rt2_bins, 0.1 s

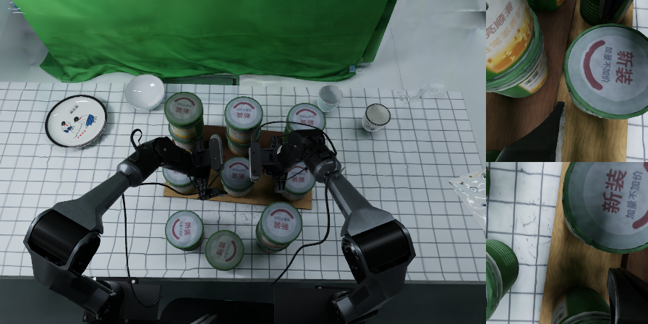R 328 -95 99, 4 30 -95, 99 10 8, 0. L 313 27 102, 8 -60 -80, -99 -13 -1, 98. Camera 12 -29 938, 38 0 -93, 4 -100 2

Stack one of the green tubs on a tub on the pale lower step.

0 129 127 131 127 128 128 255 128 129 131 130 128 128 0
